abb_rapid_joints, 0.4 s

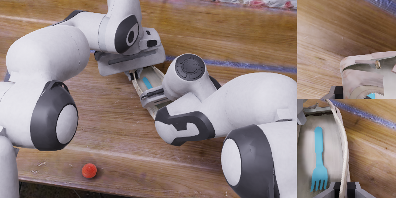R joints 0 36 17 -119 -29 167 59, 588 -32 70, 24 12 -96, 45 -89 0, 5. L joints 1 51 -16 -82 2 114 10, 643 91 70, -31 -13 -94, 40 -92 -1, 5. Camera 23 -36 1112, 46 6 -88, 13 -99 0
T_ROB_R: MoveAbsJ [0.4,35.5,17.1,-118.9,-28.9,166.9,58.6], vmax, fine, tool0;
T_ROB_R: g_MoveTo 4.9;
T_ROB_L: MoveAbsJ [1.0,50.5,-16.0,-82.0,1.8,114.4,9.5], vmax, fine, tool0;
T_ROB_L: g_MoveTo 5.2;

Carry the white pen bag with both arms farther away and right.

T_ROB_R: MoveAbsJ [-0.3,35.5,17.7,-119.0,-28.8,166.9,57.6], vmax, fine, tool0;
T_ROB_R: g_MoveTo 0.0;
T_ROB_L: MoveAbsJ [1.4,50.5,-16.6,-82.1,1.1,114.6,8.5], vmax, fine, tool0;
T_ROB_L: g_MoveTo 2.1;
